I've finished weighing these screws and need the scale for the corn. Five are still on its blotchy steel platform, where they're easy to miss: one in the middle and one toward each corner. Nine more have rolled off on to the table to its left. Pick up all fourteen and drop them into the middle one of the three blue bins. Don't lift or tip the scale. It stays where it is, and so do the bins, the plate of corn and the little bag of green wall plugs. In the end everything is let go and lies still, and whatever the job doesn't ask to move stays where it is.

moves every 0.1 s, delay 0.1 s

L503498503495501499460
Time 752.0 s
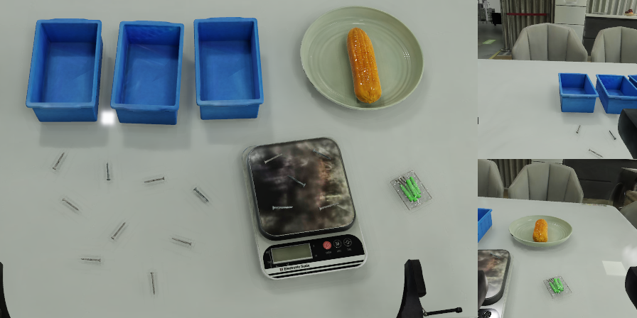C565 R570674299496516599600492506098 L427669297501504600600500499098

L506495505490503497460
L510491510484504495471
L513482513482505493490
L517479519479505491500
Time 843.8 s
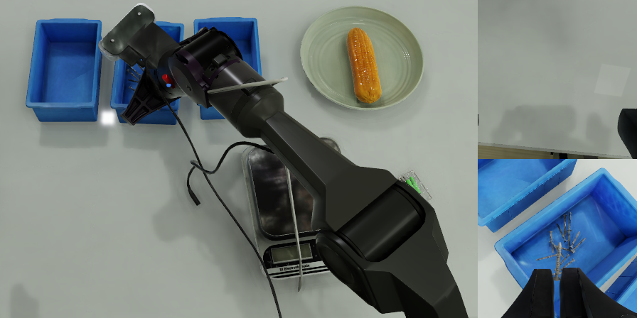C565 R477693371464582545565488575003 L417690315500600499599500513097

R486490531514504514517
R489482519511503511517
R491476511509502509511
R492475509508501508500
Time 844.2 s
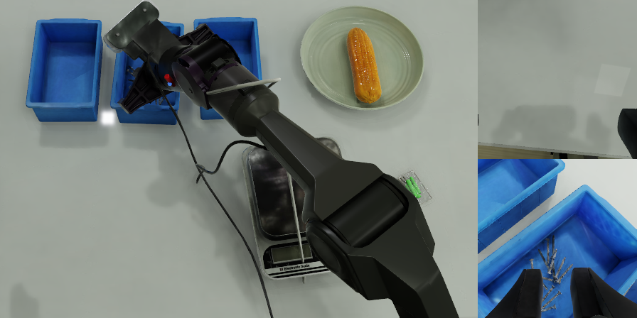C565 R475697376461577550568488572018 L417690315500600499599500513097

R492475509508501507500
R492473509508501507500
R500469504506502506500
R507465500504503505500
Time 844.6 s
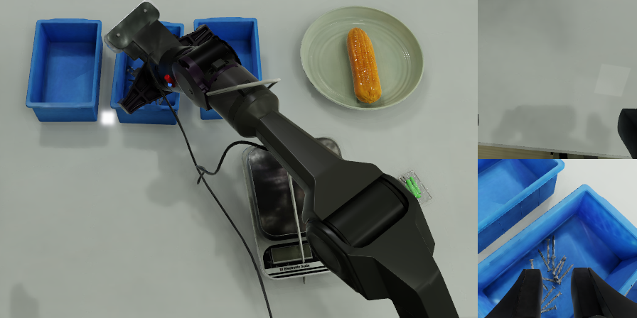C565 R475697376461578550568488572018 L417690315500600499599500513097

R521463492502504504500
R531462488500506503500
R542466482498508502500
R548471478496509501500
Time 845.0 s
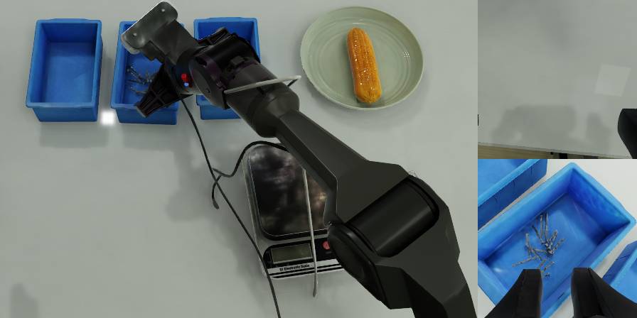C565 R486692370466582546571490570018 L417690315500600499599500513097

R556477473494510500500
R560481470493511499500
R565486466492513498500
R568490464490515498500
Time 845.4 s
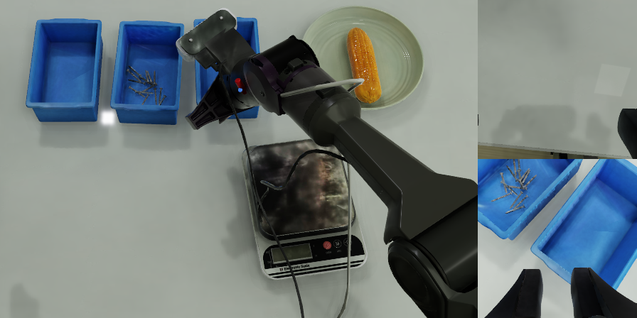C565 R508688359477589539578493562018 L417690315500600499599500513097

R571495461489517498540
R573498460488518497540
R573502459488519497540
R572505459487521497540
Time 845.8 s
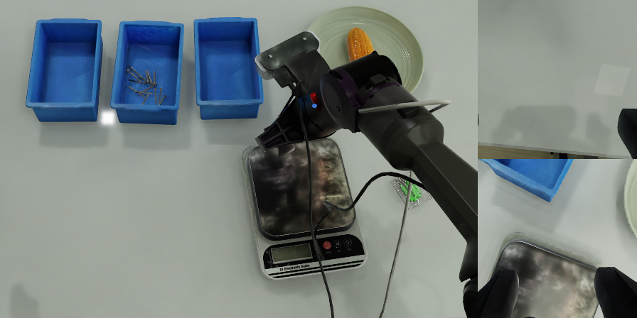C565 R533686344488595528588497547066 L417690315500600499599500513097

R570507459486522498532
R568509459486523498514
R563511461486523499500
R559513462487524500500
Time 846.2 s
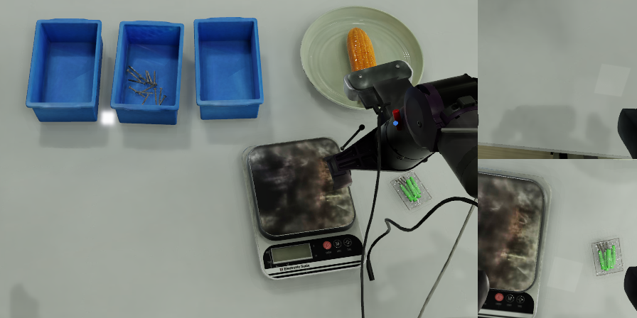C565 R557685331498599516597498524097 L417690315500600499599500513097

R551515466488523501500
R545516468488522501500
R535516474489519501500
R529516477490517502500
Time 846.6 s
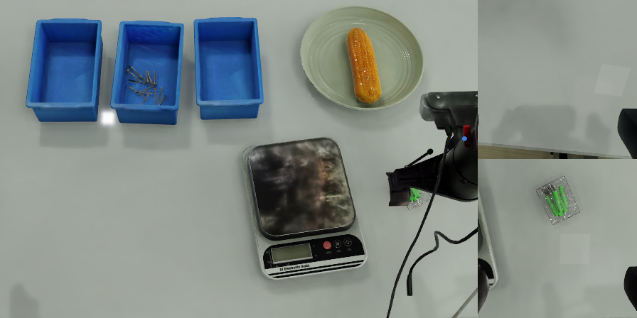C565 R574687322501600507600499501097 L417690315500600499599500513097

R516514485493511502500
R506512491495506501500
R499511496496503501500
R498510497496502501500
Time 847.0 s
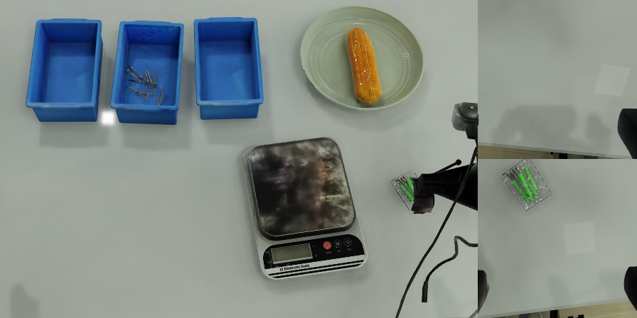C565 R579688319501600504600499492097 L417690315500600499599500513097

R498510497496501501500
R498510497496501501500
R498510497496501501500
R498510497496501501500
R498510497496501501500
R498510498497501501500
R498510498497501501500
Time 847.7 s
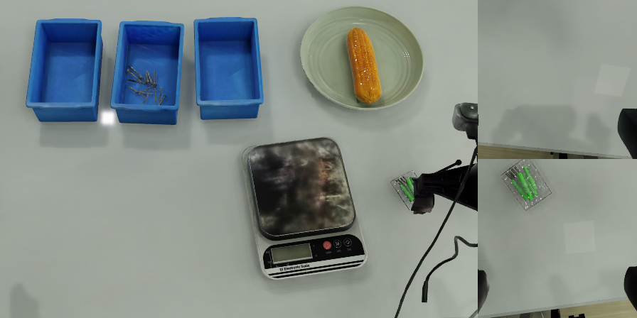C565 R579688319501600503600499492097 L417690315500600499599500513097

R499508498497501501500
R499507499
R499507499
R499506500
R499506500
R499506499
R499506499
R499506500
R499506500
R499506500
R499506499
R499505500
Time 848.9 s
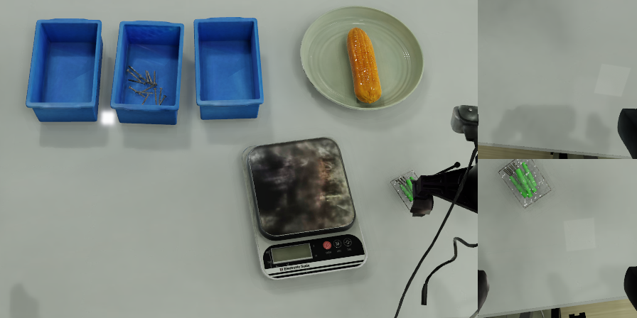C565 R578689318501600501600500492097 L417690315500600499599500513097

R499504500
R499504500
R499504500
R499504500
R499503500
R499503500
R499503500
R499503500
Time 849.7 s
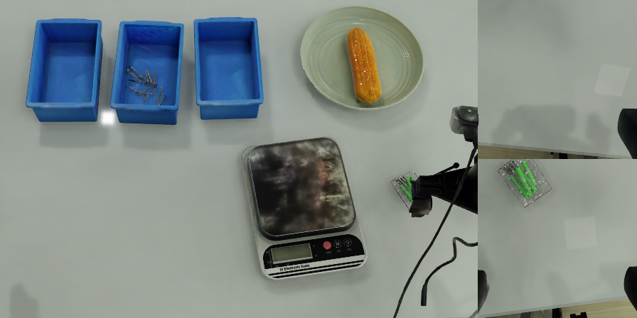C565 R578689318500600501600500491097 L417690315500600499599500513097

R499502500
R499502500
R499502500
R499502500
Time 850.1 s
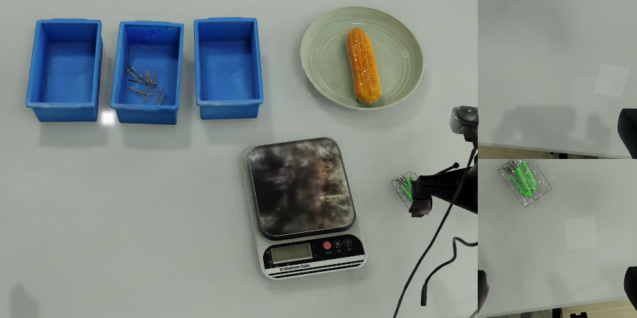C565 R578689318500600501600500491097 L417690315500600499599500513097

R499502500
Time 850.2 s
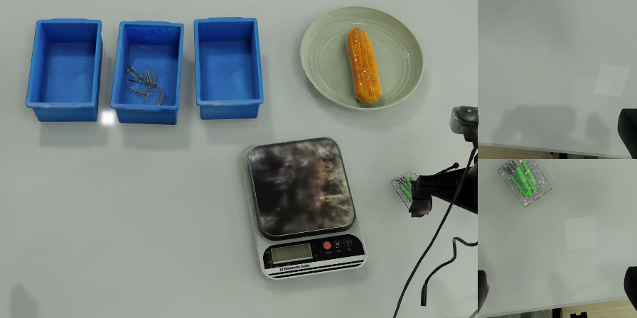C565 R578689318500600501600500491097 L417690315500600499599500513097

done
